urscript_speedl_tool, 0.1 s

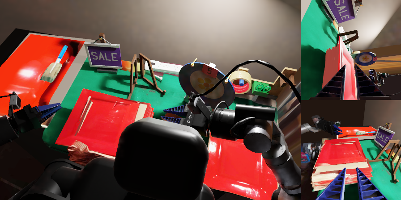R 48 646 384, -90 25 35, 36 -1 93, 25. L -341 707 454, 77 10 63, 20 -98 -9, 22. Camera 843, 0 83 56, 100 0 0

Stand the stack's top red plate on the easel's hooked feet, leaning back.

speedl(in_tool([0.009, 0.011, -0.016, -0.06, 0.13, 0.04]), a=5) # right
rq_move(195) # right
speedl(in_tool([-0.033, -0.024, -0.024, 0.03, -0.02, -0.01]), a=5) # left
rq_move(200) # left
